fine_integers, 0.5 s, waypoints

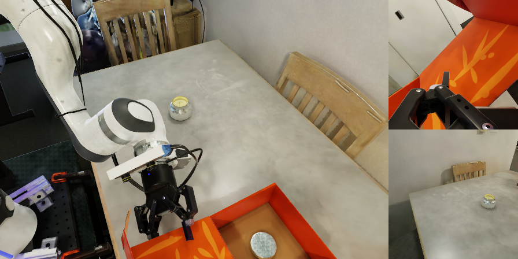R 348 -240 134, -18 -96 -21, -83 26 -50, 71. Camera 310 -411 673, 30 59 -75, 89 -45 0
34775,-23985,13384,8301,-18260,13280,7129

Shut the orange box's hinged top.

40039,-23787,19737,14035,-12365,11705,7181
